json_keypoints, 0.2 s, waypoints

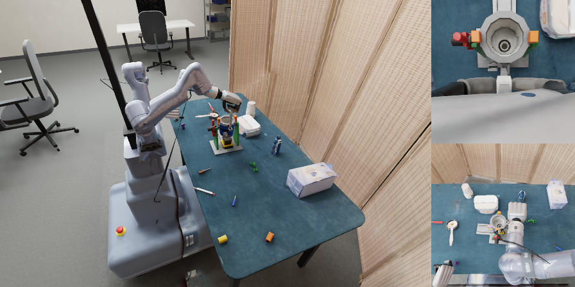R 440 -47 289, 1 28 -96, 100 -5 -1, 15, tips -6 111 104, -24 129 132, -28 82 82, -48 88 81, -64 89 70. L 200 346 70, 44 61 -66, 84 -53 7, 35, tips -17 104 110, -2 134 135, 8 89 66, 27 85 67, 45 85 61. Camera 66 -923 873, 24 73 -65, 95 -32 -1
{"right": {"points": [438.9, -80.1, 404.4, 422.3, -45.9, 289.3, 457.5, -47.8, 289.0], "thumb": [-6.1, 111.0, 104.0], "index": [-24.1, 129.0, 132.3], "middle": [-28.0, 81.9, 82.0], "ring": [-47.9, 87.6, 81.0], "little": [-64.2, 89.4, 69.9]}, "left": {"points": [147.0, 273.4, 148.9, 223.0, 331.7, 71.6, 177.0, 360.9, 67.7], "thumb": [-16.5, 104.4, 110.0], "index": [-2.1, 133.6, 135.5], "middle": [8.2, 88.7, 66.3], "ring": [27.2, 85.5, 67.2], "little": [45.0, 84.7, 60.8]}}

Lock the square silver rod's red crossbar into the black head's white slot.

{"right": {"points": [438.5, -79.3, 404.8, 429.6, -45.5, 289.5, 449.6, -46.6, 289.4], "thumb": [-6.6, 110.4, 105.4], "index": [-24.1, 129.9, 132.6]}, "left": {"points": [140.1, 286.3, 138.0, 218.5, 343.5, 60.8, 165.7, 376.7, 57.1], "thumb": [-16.5, 104.5, 110.0], "index": [-2.1, 133.1, 135.4], "ring": [27.2, 85.4, 67.3]}}
